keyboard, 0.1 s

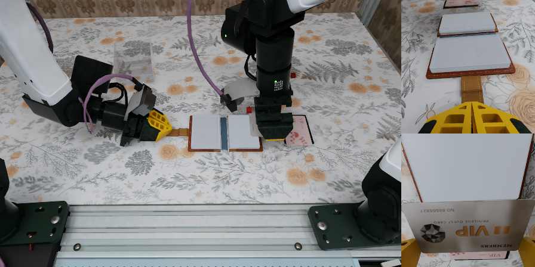R 136 406 369, 14 99 -2, 7 1 100, 85. L -86 444 377, 93 37 -3, -5 4 -100, 0. Camera 457, -2 77 63, 100 2 0

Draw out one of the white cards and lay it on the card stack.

R> d19 f4 x3 L> d1
